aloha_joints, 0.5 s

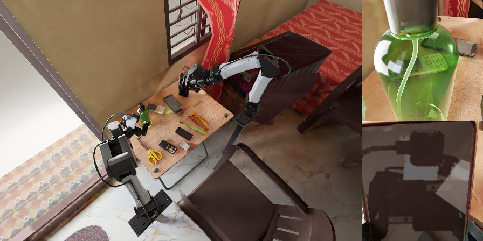R joints 37 91 57 -12 20 76, 370 -192 139, 73 12 -67, -47 -63 -62, 77. L joints -17 113 47 43 51 21, 385 142 102, 32 -92 -24, -95 -32 -5, 98. Camera -152 353 946, 38 -37 -85, -70 -71 0
[-0.301, 1.973, 0.826, 0.753, 0.895, 0.366, 1.00, 0.648, 1.581, 0.991, -0.210, 0.348, 1.334, 0.78]

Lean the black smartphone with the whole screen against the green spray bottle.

[-0.267, 1.716, 0.545, 0.762, 0.962, 0.166, 0.87, 0.647, 1.585, 1.000, -0.211, 0.348, 1.334, 0.37]
